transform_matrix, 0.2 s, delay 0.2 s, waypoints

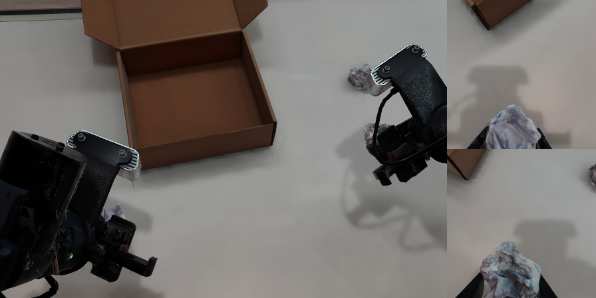R 386 -198 100, 45 32 -83, 56 -83 -1, 39. L 290 143 100, 46 -23 -86, -45 -89 0, 30. Camera 76 24 600, 53 -3 -85, -5 -100 0
right matrix: 0.692 0.565 0.451 0.386 0.464 -0.825 0.322 -0.198 0.554 -0.014 -0.833 0.100; gripper: 0.039
left matrix: 0.766 -0.452 0.457 0.290 -0.389 -0.892 -0.231 0.143 0.512 -0.001 -0.859 0.100; gripper: 0.030

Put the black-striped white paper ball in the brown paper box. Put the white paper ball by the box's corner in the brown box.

right matrix: 0.692 0.563 0.451 0.393 0.463 -0.826 0.321 -0.188 0.554 -0.014 -0.833 0.101; gripper: 0.031
left matrix: 0.768 -0.446 0.460 0.290 -0.379 -0.895 -0.235 0.143 0.516 0.007 -0.856 0.100; gripper: 0.023
